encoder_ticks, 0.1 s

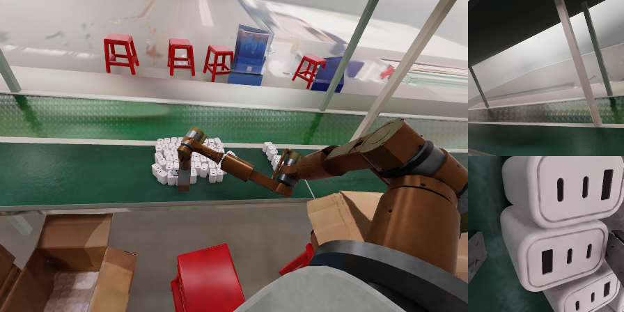R joints -54 70 73 -87 12 88 -26, 721 -360 48, 36 -22 -91, 76 -50 42, 61. L joints 64 61 -69 -117 50 49 -58, 691 458 507, 97 0 24, 8 -94 -34, 84. Base. Head -40 45. Camera 150 -35 787, 52 -54 -66, -62 -77 15
1438,2846,2877,1061,2188,3055,1748,61,2780,2738,1263,722,2618,2606,1389,84,0,0,2048,1593,2559

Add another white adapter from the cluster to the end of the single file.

1458,2843,2900,1100,2259,3082,1705,60,2780,2738,1263,722,2618,2606,1389,84,0,0,2048,1594,2559
